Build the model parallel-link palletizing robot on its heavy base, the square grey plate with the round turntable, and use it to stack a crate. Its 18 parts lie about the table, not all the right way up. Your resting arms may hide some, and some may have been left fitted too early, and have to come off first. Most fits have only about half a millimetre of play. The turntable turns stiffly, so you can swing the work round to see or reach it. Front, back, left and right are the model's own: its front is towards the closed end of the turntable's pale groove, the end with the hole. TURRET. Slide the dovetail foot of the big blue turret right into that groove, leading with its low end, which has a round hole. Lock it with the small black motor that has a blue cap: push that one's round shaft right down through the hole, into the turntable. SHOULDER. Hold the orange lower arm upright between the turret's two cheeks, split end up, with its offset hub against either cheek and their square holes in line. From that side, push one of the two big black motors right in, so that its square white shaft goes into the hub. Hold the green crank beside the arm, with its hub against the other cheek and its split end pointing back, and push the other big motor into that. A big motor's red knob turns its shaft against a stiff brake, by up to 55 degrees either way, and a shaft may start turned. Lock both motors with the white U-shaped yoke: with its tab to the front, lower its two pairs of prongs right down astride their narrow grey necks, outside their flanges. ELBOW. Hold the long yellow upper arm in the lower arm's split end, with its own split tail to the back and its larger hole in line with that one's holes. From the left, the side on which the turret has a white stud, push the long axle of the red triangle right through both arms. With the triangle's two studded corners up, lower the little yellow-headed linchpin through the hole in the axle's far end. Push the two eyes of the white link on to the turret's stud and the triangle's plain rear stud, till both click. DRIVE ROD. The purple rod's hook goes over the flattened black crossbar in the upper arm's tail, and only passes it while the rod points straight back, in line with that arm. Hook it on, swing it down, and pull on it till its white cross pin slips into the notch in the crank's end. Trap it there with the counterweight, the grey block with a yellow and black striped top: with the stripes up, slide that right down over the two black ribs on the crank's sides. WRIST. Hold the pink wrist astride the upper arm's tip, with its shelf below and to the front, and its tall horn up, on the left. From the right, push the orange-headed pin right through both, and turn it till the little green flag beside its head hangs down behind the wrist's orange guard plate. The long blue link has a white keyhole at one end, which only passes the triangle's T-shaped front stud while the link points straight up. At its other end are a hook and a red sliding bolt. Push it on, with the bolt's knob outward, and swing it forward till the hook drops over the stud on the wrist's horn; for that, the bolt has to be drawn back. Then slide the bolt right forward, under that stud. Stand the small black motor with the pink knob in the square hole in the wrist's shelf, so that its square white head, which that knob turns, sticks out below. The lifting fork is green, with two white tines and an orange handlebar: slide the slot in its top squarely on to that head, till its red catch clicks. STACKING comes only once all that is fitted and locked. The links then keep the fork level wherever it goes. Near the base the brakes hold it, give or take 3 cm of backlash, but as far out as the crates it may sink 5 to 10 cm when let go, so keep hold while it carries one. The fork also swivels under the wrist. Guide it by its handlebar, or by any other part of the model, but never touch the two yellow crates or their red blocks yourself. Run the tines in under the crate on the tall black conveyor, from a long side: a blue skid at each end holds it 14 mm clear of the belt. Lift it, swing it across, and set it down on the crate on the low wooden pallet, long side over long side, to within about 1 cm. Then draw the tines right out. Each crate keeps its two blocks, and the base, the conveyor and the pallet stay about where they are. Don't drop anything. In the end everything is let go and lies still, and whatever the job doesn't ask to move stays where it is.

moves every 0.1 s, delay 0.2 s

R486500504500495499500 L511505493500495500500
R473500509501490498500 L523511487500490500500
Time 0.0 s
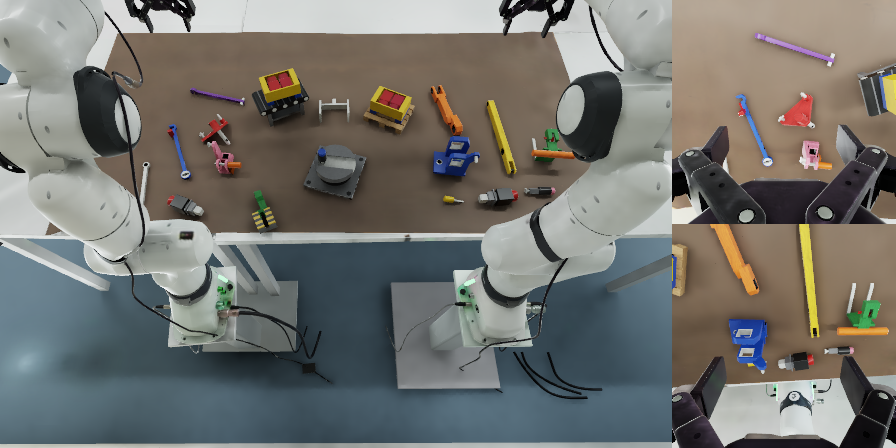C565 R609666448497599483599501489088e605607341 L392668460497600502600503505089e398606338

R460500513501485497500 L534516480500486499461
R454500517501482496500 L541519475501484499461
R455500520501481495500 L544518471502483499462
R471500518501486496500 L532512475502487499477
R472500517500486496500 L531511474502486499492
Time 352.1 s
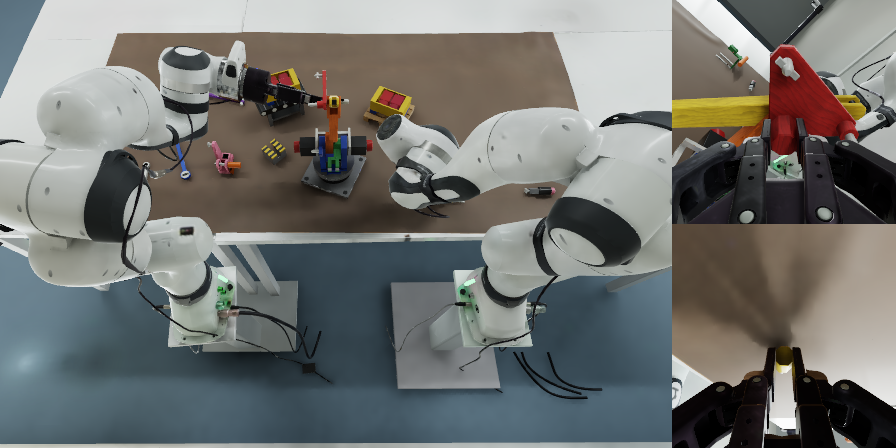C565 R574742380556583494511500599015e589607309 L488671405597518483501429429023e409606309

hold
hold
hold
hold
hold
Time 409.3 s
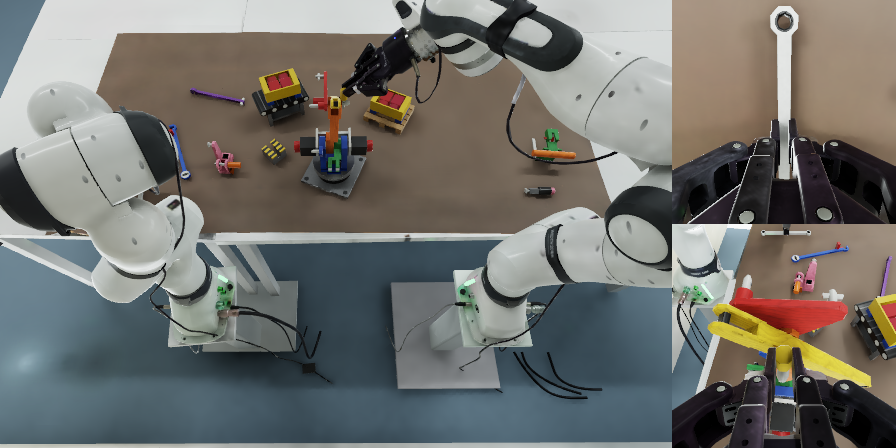C565 R501663405424565491489500599015e608606306 L353738391505600500599495512009e417607318

L535474526499486488491
L536481526498485487491
L537483527496484486491
L534486526496486486491
L536486529495486486491
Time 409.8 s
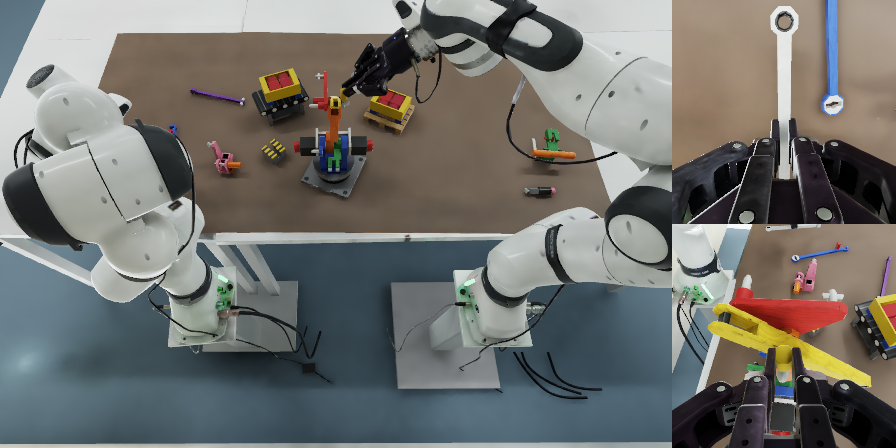C565 R501663405424565491489500599015e608606306 L365726398520598503594480527009e422608313

L538487532494485484491
L535490530493486485491
L536490532492486484491
L537490533492486484491
L534491531492487485491
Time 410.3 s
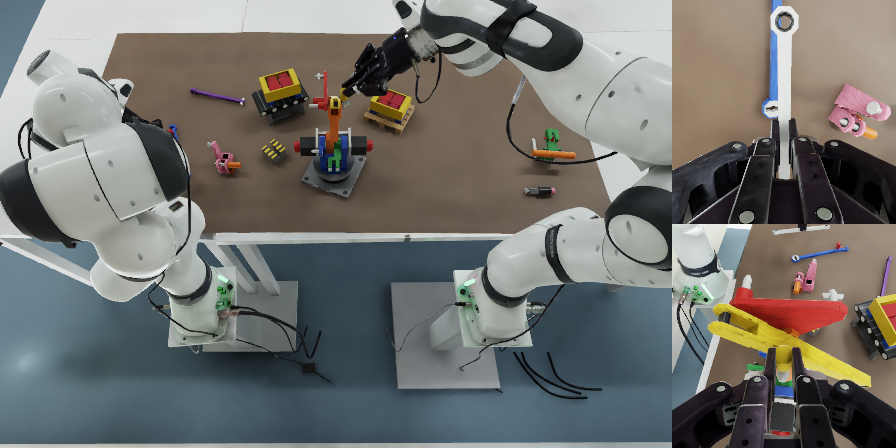C565 R501663405424565491489500599015e608606306 L378719406535594504585467541009e420608314

L536490532491487484491
L538488533490487483491
L535489531490488485491
L536489531489488484491
L538488531489487483491
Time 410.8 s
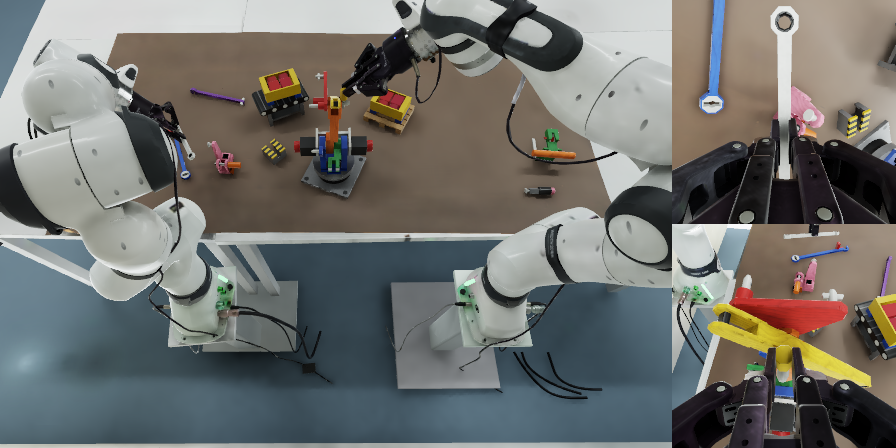C565 R501663405424565491489500599015e608606306 L390714415550587505571456555009e415606318

L535489527489489485491
L538488523488489484491
L542486519487489483491
L540487515488490485491
L541486507487490485491
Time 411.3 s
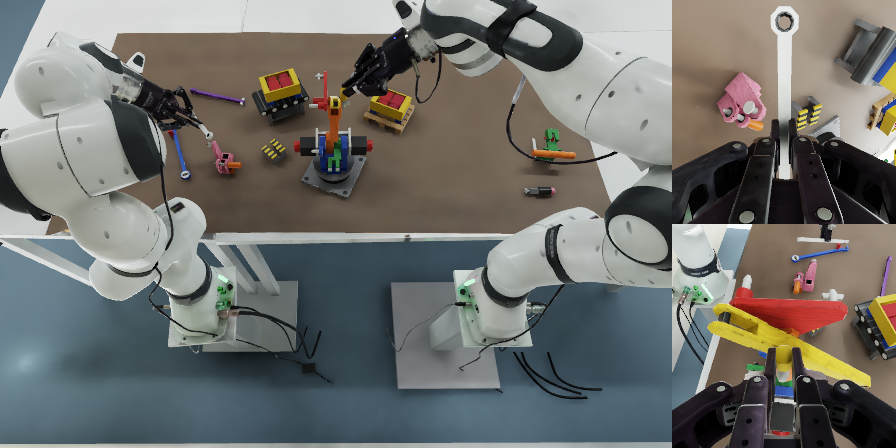C565 R501663405424565491489500599015e608606306 L403709422563577505555451567009e411606322

L543485501486489484491
L539487498487490486491
L539488490486490486491
L540488483485490485491
L536488480486491487491
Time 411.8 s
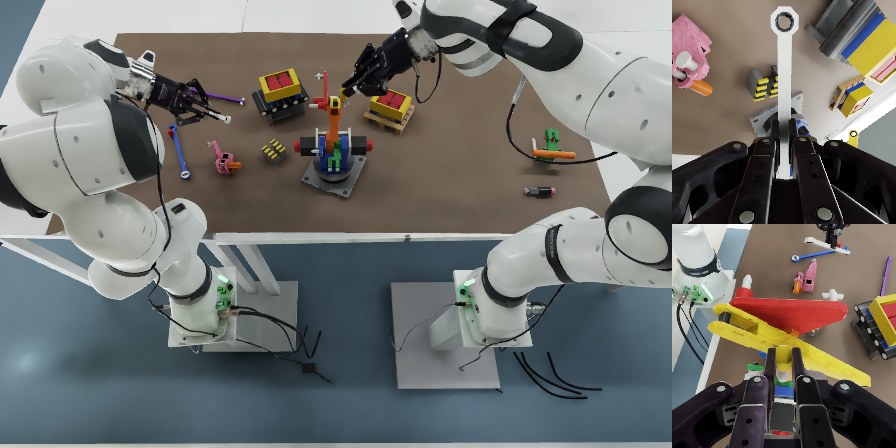C565 R501663405424565491489500599015e608606306 L417703423576564504538450578009e410605322

L537486477486491487491
L538484474486491487491e513503473
L535485475486491489491e513503472
L536484474485492489491
L538483473485492488491
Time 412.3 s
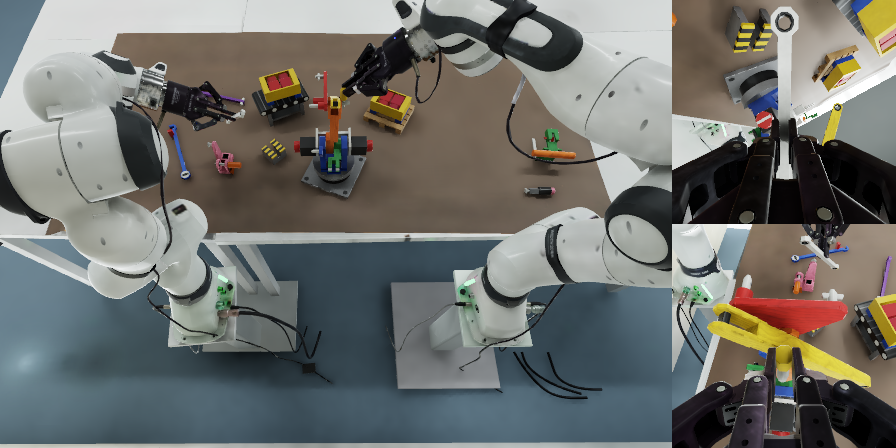C565 R501663405424565491489500599015e608606306 L431698418587549503522456587009e412606319

L534484475486493488491
L535485474485493488491
L537484473484493487491
L534485476484494488491
L536485474484494488491
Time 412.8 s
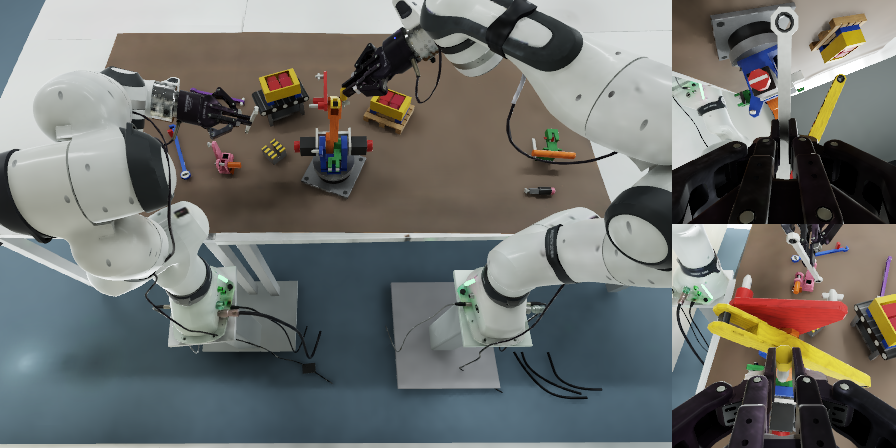C565 R501663405424565491489500599015e608606306 L443692410594535503510466593009e416607312

L537484473483495487491
L534485475484496488491
L536485474483497488491
L536485475483497488491
L533487478484498490491
